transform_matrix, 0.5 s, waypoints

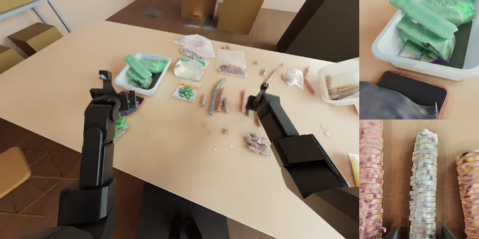R 622 -385 14, 46 -18 -87, -35 -94 0, 31. L 561 265 196, 91 8 -41, 4 -99 -12, 99. Base. Camera 218 25 562, 50 0 -86, -1 -100 0
right matrix: 0.814 -0.349 0.465 0.622 -0.301 -0.937 -0.177 -0.385 0.497 0.004 -0.868 0.014; gripper: 0.031
left matrix: 0.419 0.036 0.907 0.561 -0.096 -0.992 0.083 0.265 0.903 -0.122 -0.412 0.196; gripper: 0.099
base: 0.000 0.000 0.000

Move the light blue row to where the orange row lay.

right matrix: 0.828 -0.338 0.447 0.620 -0.303 -0.941 -0.151 -0.379 0.472 -0.010 -0.882 0.022; gripper: 0.010
left matrix: 0.419 0.035 0.907 0.561 -0.096 -0.992 0.082 0.265 0.903 -0.122 -0.413 0.196
